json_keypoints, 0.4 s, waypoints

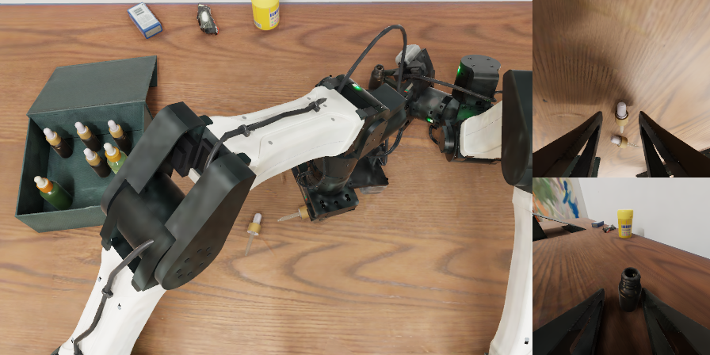R 537 -142 19, 59 77 -25, 79 -61 -1, 49. L 293 -32 30, -4 14 -99, -94 -35 -1, 47. Camera 6 -4 711, 44 7 -90, 5 -100 -5
{"right": {"points": [466.2, -233.9, 49.2, 509.1, -120.5, 19.4, 564.1, -162.6, 18.8]}, "left": {"points": [297.6, -48.8, 148.4, 261.4, -44.0, 29.3, 324.6, -20.3, 30.1]}}

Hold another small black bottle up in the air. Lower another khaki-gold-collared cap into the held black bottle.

{"right": {"points": [470.4, -235.2, 49.7, 515.8, -122.7, 19.6, 570.3, -166.9, 18.5]}, "left": {"points": [294.7, -43.6, 134.2, 254.0, -34.5, 16.7, 317.1, -10.7, 16.0]}}
